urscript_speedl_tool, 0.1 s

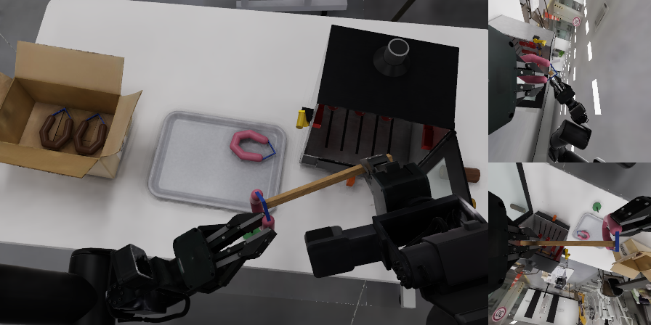R 178 601 231, -9 69 71, -26 -71 66, 10. L 23 638 156, 86 -32 40, 38 -15 -91, 17. Camera 894, 0 93 37, 100 0 0

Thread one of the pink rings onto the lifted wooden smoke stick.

speedl(in_tool([0.000, 0.000, 0.000, 0.00, 0.00, 0.00]), a=5) # right
rq_move(255) # right
speedl(in_tool([-0.048, -0.013, 0.106, 0.03, -0.05, -0.01]), a=5) # left
rq_move(231) # left
